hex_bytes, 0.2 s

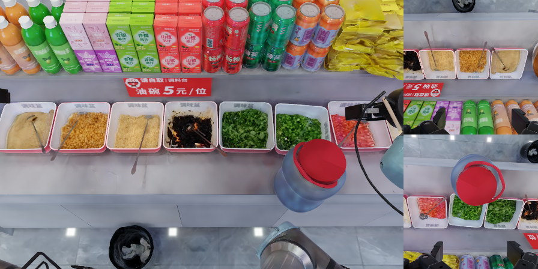R 366 611 363, -2 91 42, -100 -1 -3, 88. L -444 559 374, 2 86 50, -100 1 2, 88. Camera 1117, 0 89 46, 100 0 0

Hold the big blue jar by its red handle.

9E081BA2A7FC8F07CF000800800800800800800000
